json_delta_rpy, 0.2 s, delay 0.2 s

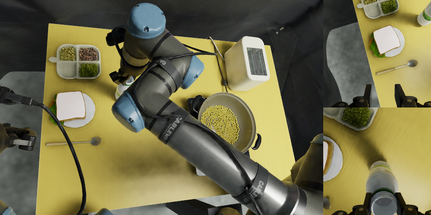R 563 108 204, 0 0 -100, 46 -89 0, 36. L 375 375 354, 25 -7 -96, -26 -97 0, 35. Camera 292 199 874, 24 -28 -93, -7 -96 27

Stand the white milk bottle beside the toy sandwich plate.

{"right": {"position": {"x": -10.5, "y": 5.2, "z": -6.5}, "rotation": {"roll": 0.1, "pitch": 0.0, "yaw": 1.1}, "grip": 0.00}}
